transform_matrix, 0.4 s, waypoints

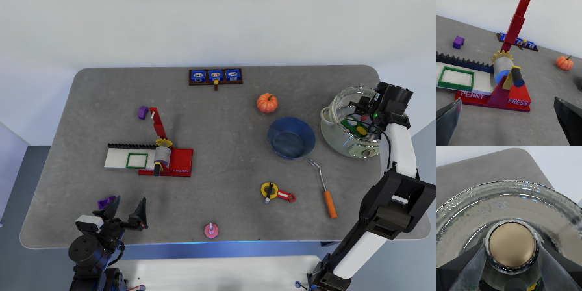R 523 -532 176, 69 -30 -65, -41 -91 0, 45. L 223 247 163, 93 -29 -23, -19 -91 37, 88. Camera -2 3 914, 47 -1 -88, -3 -100 0
right matrix: 0.595 -0.407 0.693 0.523 -0.269 -0.914 -0.305 -0.532 0.757 -0.005 -0.653 0.176; gripper: 0.045
left matrix: 0.312 -0.190 0.931 0.223 0.304 -0.908 -0.287 0.247 0.900 0.373 -0.226 0.163; gripper: 0.088

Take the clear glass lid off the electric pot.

right matrix: 0.594 -0.410 0.692 0.504 -0.268 -0.912 -0.310 -0.534 0.758 -0.001 -0.652 0.225; gripper: 0.000
